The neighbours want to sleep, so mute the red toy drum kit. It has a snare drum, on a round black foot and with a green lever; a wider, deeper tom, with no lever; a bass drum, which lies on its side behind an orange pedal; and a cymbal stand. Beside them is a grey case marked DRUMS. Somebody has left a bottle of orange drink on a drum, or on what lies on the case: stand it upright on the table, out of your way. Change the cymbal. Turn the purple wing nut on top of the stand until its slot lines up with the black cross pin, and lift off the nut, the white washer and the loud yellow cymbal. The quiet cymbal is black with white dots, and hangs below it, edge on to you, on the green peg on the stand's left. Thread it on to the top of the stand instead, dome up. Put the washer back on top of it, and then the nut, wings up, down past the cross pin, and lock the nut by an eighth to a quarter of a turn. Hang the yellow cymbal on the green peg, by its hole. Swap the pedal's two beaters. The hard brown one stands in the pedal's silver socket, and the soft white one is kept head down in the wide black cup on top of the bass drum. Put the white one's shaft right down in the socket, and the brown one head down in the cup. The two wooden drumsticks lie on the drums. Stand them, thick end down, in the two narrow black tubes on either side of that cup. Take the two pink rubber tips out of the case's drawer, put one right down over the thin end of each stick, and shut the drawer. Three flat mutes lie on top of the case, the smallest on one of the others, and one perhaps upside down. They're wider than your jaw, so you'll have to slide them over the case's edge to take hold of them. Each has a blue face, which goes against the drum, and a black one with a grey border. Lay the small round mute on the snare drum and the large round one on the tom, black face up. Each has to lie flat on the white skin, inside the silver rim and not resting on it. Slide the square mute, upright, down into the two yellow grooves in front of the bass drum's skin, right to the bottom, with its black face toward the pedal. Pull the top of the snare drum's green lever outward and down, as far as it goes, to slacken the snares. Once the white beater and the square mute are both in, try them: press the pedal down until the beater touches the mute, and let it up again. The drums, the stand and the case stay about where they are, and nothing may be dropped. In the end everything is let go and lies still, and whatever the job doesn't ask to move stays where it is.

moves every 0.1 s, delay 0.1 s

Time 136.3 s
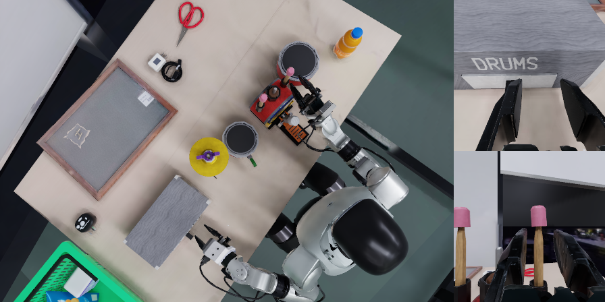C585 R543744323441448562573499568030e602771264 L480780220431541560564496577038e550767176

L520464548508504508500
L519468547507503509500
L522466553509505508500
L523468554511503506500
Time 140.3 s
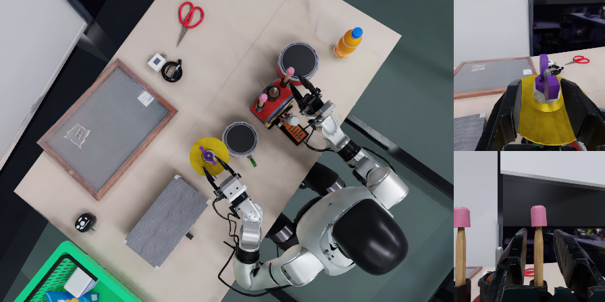C585 R543744323441448562573499568030e602771264 L487750268437506577578500563039e513762190

L503500501
L502499501
L502499501500500500461
L502499501500500500461
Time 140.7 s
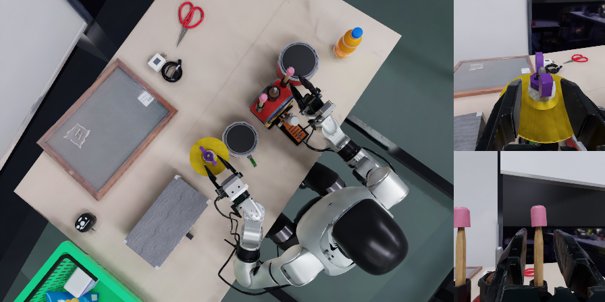C585 R543744323441448562573499568030e602771264 L488751269437507578578500563032e513762191

L502498501500500500476
L502499501501500499492
L501499501501501499492
L500500500500500500492
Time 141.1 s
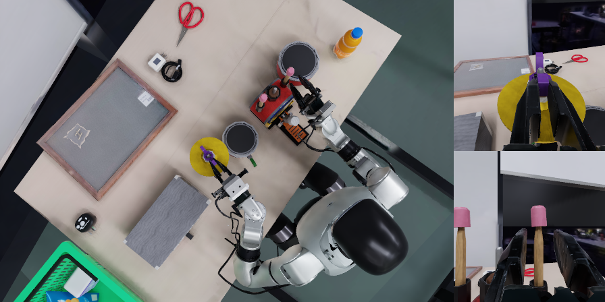C585 R543744323441448562573499568030e602771264 L489751269437507578578499563008e513763191

hold
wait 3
L500497500
L500495500
L500492500
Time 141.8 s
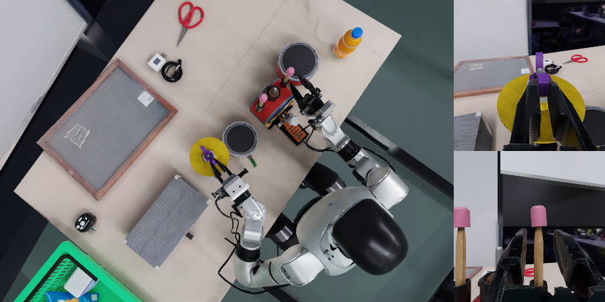C585 R543744323441448562573499568030e602771264 L489750269437507578578500563008e513763192

L500491499
L499493499
L500496500
L499498500
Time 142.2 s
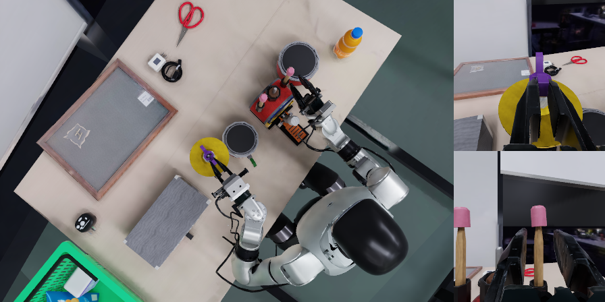C585 R543744323441448562573499568030e602771264 L489748269437507578578500563008e512762193

hold
hold
hold
R492500488501492496520 L500494499
